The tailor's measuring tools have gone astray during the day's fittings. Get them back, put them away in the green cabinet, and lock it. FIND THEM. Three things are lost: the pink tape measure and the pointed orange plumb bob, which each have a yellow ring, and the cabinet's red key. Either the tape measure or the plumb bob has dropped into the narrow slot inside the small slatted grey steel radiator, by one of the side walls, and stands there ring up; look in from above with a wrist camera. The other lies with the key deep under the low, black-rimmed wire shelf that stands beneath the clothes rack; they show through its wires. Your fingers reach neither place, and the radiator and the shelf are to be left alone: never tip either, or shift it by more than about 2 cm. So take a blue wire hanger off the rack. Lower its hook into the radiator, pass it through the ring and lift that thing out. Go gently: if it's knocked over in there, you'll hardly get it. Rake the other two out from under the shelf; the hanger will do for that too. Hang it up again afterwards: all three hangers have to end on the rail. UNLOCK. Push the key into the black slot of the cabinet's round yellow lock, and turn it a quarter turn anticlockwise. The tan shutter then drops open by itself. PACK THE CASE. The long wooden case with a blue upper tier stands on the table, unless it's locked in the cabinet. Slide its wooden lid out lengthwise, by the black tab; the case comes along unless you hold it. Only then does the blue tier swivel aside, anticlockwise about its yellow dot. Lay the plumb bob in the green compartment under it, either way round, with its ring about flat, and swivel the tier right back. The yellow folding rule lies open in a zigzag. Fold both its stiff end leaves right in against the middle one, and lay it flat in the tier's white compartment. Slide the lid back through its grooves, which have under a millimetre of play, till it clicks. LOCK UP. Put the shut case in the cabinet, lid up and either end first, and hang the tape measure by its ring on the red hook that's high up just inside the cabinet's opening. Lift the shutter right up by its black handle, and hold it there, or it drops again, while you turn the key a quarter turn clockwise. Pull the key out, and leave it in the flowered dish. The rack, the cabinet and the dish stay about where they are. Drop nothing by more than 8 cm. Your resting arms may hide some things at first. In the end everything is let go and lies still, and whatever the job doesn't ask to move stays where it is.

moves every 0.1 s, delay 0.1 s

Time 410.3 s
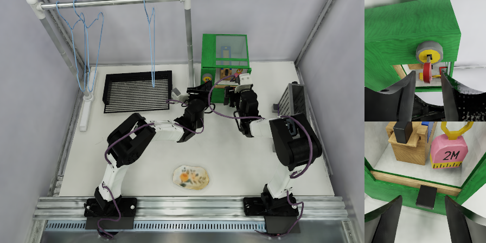C560 R545717413487522597599500513061 L516697409511501599511401500038

hold
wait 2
R501500501500501500460 L499501500500499500462
R501500501500501500460 L499501500500499500462
R501500501500501500460 L499501500500499500476
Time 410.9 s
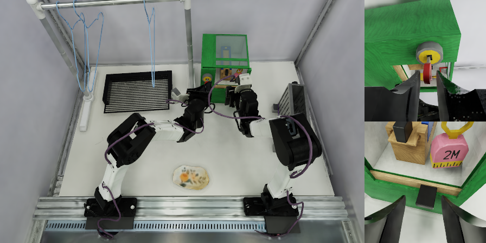C560 R546718413488522597599499513039 L516697409511501599511401499016

R500499500500500500474 L499503500499500501493
R499499500500500500474 L499503500499500501493
R499499500500500500474 L499503500499500501493
L499503500
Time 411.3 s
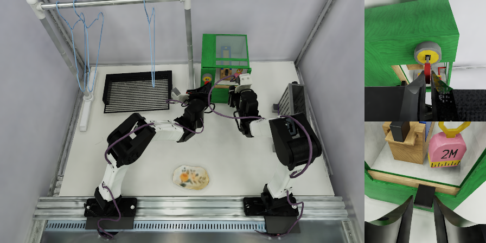C560 R546718413488522597599499512027 L516697409511500599510401499008

L499503500
L499503500
L499503500
L499503500
L499503500
L499503500
L499503500
L499503500
L499503500
L499503500
L499502500
L499502500
R501497499497500500490 L499503500
R501494497495500499490 L499502500
R501486496495500499490 L499503500
R501478496497500499490 L499502500
R501471496
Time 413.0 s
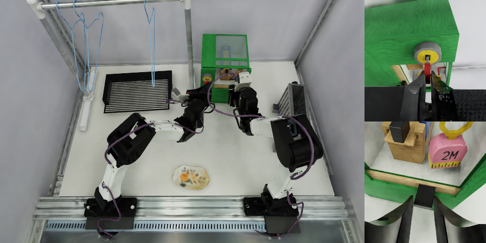C560 R546717413489526596599499512027 L516697409511500599510401499008

R501468496
R500468496
R500468496
R500468497
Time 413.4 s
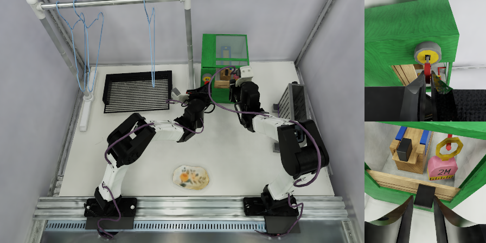C560 R546709413489527596599498512027 L516696409511500599510401499008

R500467497
R500465497502499501490
R499463497503499501490
R499464498504499501490
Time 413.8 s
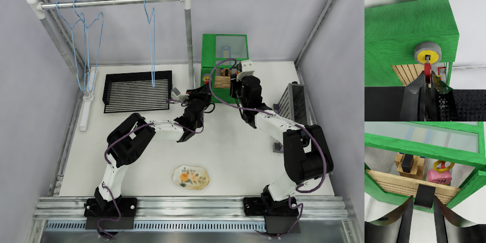C560 R546702413489528595599498512027 L516696409512501599510401499007

R499464498504499502490
R499465499505499502490
R499464500506499502490
R499464500506499502490
